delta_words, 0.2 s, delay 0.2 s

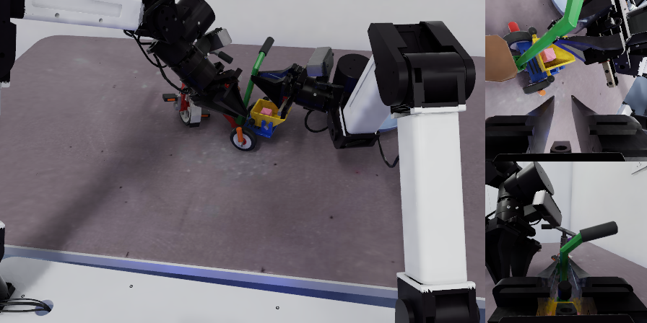R 23 405 701, -93 -11 36, 37 -1 93, 10. L -14 437 633, 64 77 -2, 60 -52 -61, 24. Camera 550, -1 66 75, 100 1 0

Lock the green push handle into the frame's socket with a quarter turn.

R left 1 down 8 away 2 tipaway 0 close 10 L right 0 tipaway 0 close 1
